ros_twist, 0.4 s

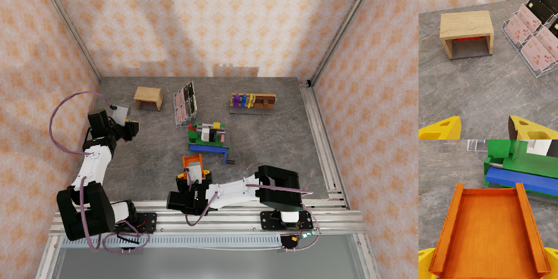R 164 59 92, 84 11 -54, 14 -99 2, 80. L 360 318 172, 79 -23 -57, -27 -96 1, 37. Camera -164 10 953, 49 -1 -87, -1 -100 1

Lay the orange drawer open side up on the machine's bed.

right_twist: {linear: {x: -0.015, y: -0.038, z: 0.035}, angular: {x: 0.10, y: -0.01, z: -0.37}}
right_gripper: {position: 0.038}
left_twist: {linear: {x: 0.000, y: 0.000, z: 0.000}, angular: {x: 0.00, y: 0.00, z: 0.00}}
left_gripper: {position: 0.038}
